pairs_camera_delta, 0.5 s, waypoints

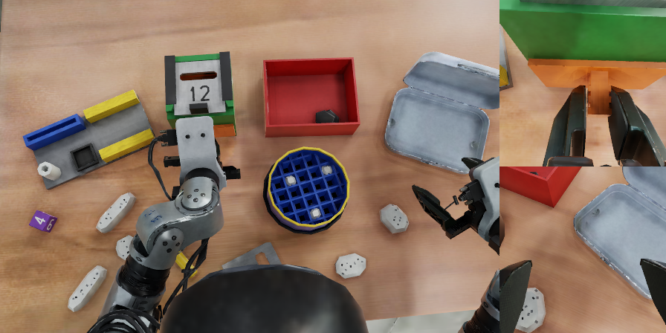R 280 16 613, -38 -54 76, 89 -44 13, 82. L -71 -40 679, -4 -58 81, 100 -8 -1, 15. Camera 689, 0 -25 -97

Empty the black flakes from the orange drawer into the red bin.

R: position x=+0 y=+0 z=+0 grip=+1 | L: position x=+0 y=+5 z=-2 rotation rx=+0.3 ry=+0.0 rz=-0.7 grip=-15
